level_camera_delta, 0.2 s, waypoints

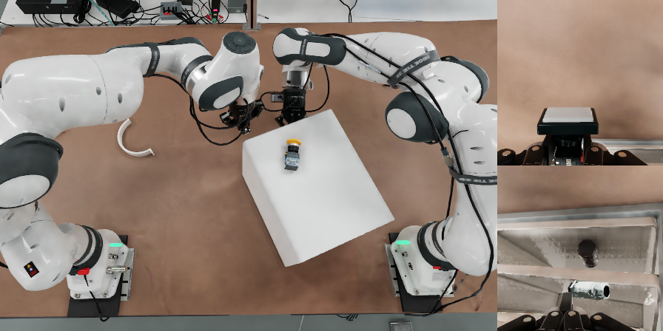R 144 906 437, -2 49 -87, 98 20 9, 0. L -23 830 460, 0 100 0, 91 0 41, 30. Camera 1024, -1 93 36, 100 1 0

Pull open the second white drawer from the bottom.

R504502491500500500500 L500500500500500500470
